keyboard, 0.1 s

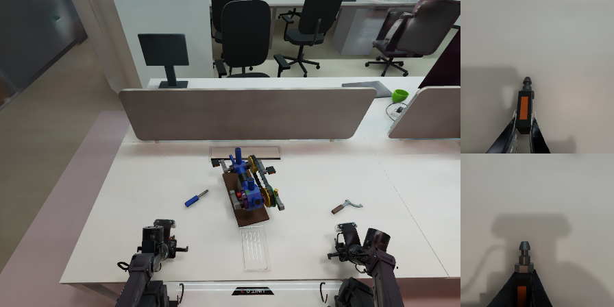R 418 872 305, -7 86 50, 99 0 14, 11. L -230 857 314, 2 85 53, 100 0 -4, 11. Camera 890, 0 74 67, 100 0 0

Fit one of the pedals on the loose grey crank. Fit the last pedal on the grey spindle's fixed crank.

R> a1 r11 s1 x11 L> r11 s2 k1 x11
